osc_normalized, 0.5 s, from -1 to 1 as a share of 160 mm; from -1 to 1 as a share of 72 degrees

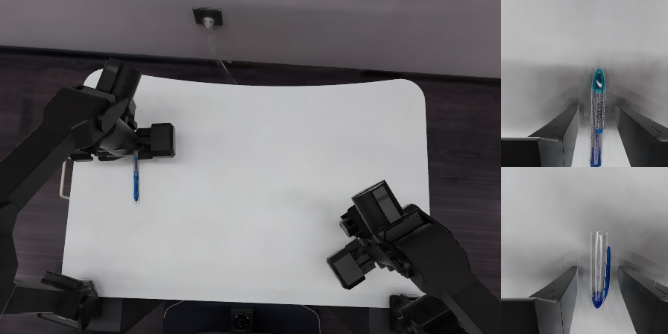R 126 -233 12, 0 0 -100, 57 -82 0, 31. L 292 232 12, -2 0 -100, 8 -100 -1, 29. Camera 148 -6 751, 16 1 -99, 4 -100 0

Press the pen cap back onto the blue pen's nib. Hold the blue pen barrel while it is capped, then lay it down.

[-0.005, 0.007, 0.013, 0.004, -0.002, -0.004, 1.00, 0.002, 0.003, -0.001, 0.002, 0.001, 0.000, 1.00]
